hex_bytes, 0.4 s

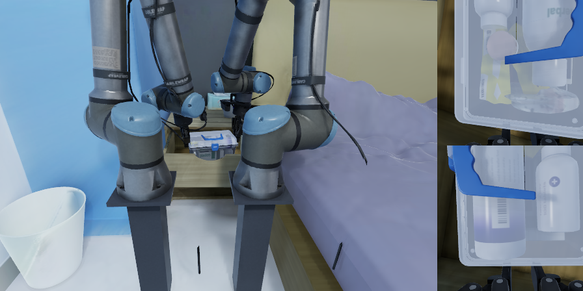R 94 390 979, -12 99 -6, -26 3 97, 23. L -133 395 923, 3 96 29, 27 28 -92, 24. Camera 375, 1 40 92, 100 -3 0

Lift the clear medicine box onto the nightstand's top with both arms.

88C9414278267FF6E4B9C8796964768287AB6E0BA9
